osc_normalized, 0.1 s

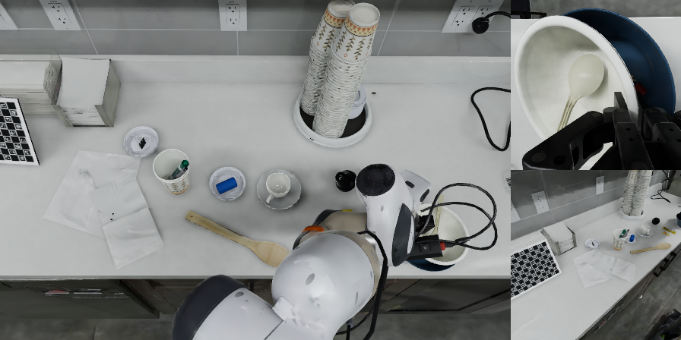R 458 -452 82, -1 -48 -88, 0 88 -48, 12. Camera 122 -73 1075, 46 -1 -89, 0 -100 1

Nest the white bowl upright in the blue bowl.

[-0.001, 0.001, -0.008, 0.005, -0.003, -0.001, 0.71]
